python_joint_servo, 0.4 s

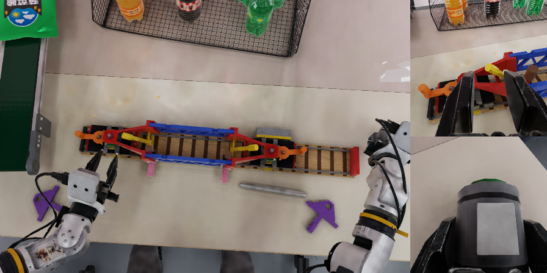R joints -38 -55 0 45 51 44 -6, 358 -439 39, 59 -37 -72, -51 -86 2, 52. L joints -33 99 -75 -45 -67 -27 40, 282 171 138, 94 -21 -27, -23 -97 -6, 26. Camera 139 -29 850, 26 1 -97, 3 -100 0
right.servo_j([-0.655, -0.966, -0.005, 0.778, 0.887, 0.775, -0.109])
right.gripper.move(0.052)
left.servo_j([-0.584, 1.736, -1.307, -0.781, -1.169, -0.464, 0.695])
left.gripper.move(0.026)

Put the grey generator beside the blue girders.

right.servo_j([-0.656, -0.975, -0.021, 0.767, 0.901, 0.780, -0.118])
right.gripper.move(0.011)
